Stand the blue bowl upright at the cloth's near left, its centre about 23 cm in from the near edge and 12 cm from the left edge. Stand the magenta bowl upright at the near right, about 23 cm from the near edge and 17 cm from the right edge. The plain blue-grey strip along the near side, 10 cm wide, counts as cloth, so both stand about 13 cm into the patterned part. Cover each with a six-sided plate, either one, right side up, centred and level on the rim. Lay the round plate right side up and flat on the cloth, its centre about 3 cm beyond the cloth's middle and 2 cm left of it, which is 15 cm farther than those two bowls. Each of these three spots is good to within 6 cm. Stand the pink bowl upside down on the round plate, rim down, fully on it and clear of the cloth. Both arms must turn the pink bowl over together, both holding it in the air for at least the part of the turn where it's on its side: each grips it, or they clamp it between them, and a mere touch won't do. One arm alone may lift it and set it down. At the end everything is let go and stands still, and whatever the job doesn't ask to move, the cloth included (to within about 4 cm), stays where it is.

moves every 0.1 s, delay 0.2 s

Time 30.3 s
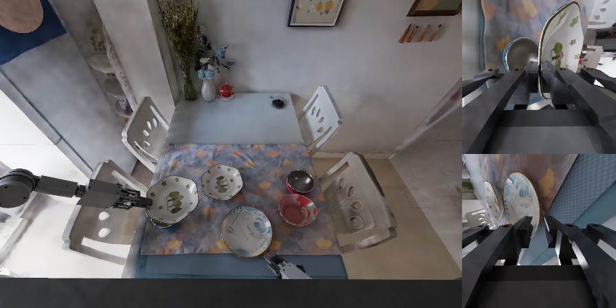C550 R530692291465574557538567437020e610612185 L421671334566573518571432519004e312597264 E500548

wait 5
L497503499
L493507498
L486515495
L480522493
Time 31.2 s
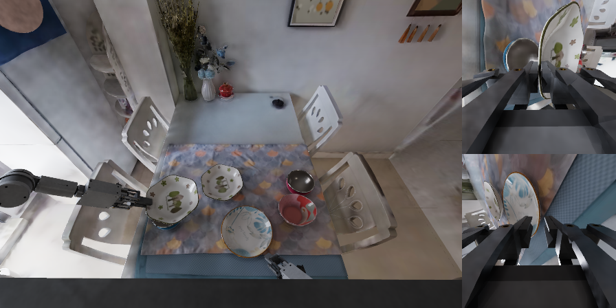C550 R530692291465574557538567436020e610612185 L420672334566573518570431518004e312597262 E500548

L479522493
L481521494
L488517496
L494513497
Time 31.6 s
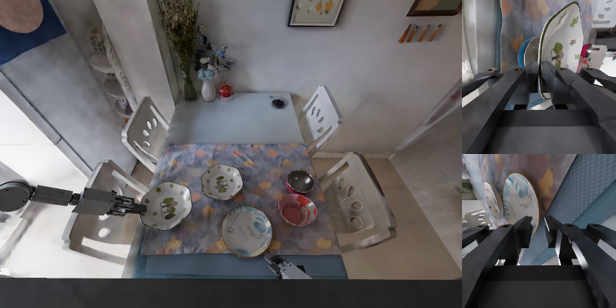C550 R530692291465574557538567436020e610612185 L412682331566573518571431518004e310596258 E500548

L498511499e505508494
L500511499e505510495
L501508499
L500505500
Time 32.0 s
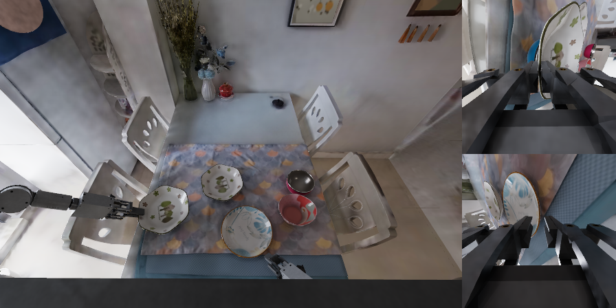C550 R530692291465574557538567436020e610612185 L410687331566573518570431518004e311597256 E500548

L500502500501500499518
L500501500501500500518
L500501500500500500515
hold
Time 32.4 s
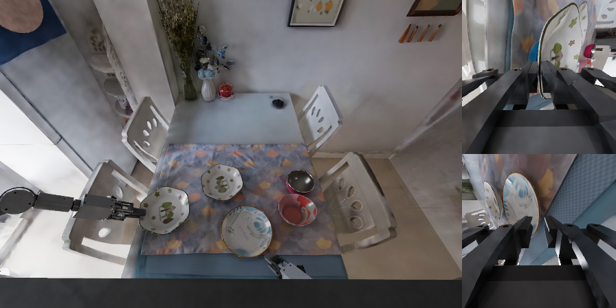C550 R530692291465574557538567436020e610612185 L410687331567572519570431518019e312599255 E500548

hold
hold
hold
hold
